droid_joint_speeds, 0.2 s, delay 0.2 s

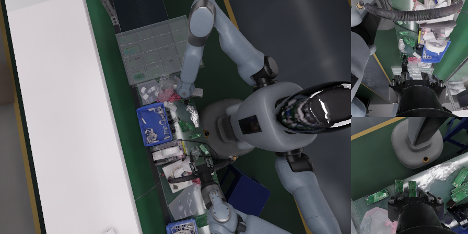R joints -112 -51 41 121 0 9 -31, 282 -256 20, -10 4 -99, 40 92 0, 25. L joints 80 41 -59 -115 90 -16 -52, 358 50 368, 0 -71 -70, 100 0 0, 45. Camera 436 -23 1200, -4 -13 -99, -96 27 0

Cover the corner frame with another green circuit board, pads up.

[0.00, 0.00, 0.00, 0.00, 0.00, 0.00, 0.00, 0.61, 0.00, 0.00, 0.00, 0.00, 0.00, 0.00, 0.00, 0.57]
